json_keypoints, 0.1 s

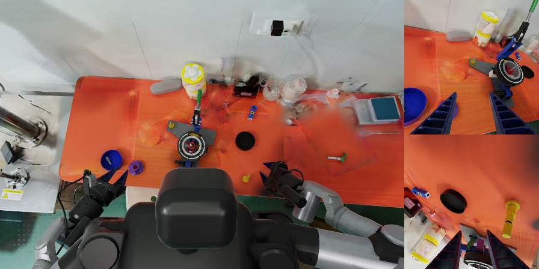R 252 -291 127, 52 23 -82, -84 33 -44, 37. L 235 271 215, 83 -42 -36, -30 -89 34, 49. Camera 41 -34 1244, 31 0 -95, -1 -100 0
{"right": {"points": [189.4, -318.6, 226.2, 275.7, -300.4, 140.0, 227.9, -281.6, 115.0]}, "left": {"points": [135.4, 321.6, 258.2, 224.9, 240.0, 227.2, 245.9, 301.7, 203.4]}}

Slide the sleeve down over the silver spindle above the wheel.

{"right": {"points": [191.1, -318.7, 225.3, 270.7, -295.9, 134.0, 222.0, -276.8, 113.6]}, "left": {"points": [135.4, 321.7, 258.0, 224.7, 239.6, 227.5, 246.2, 302.2, 203.2]}}
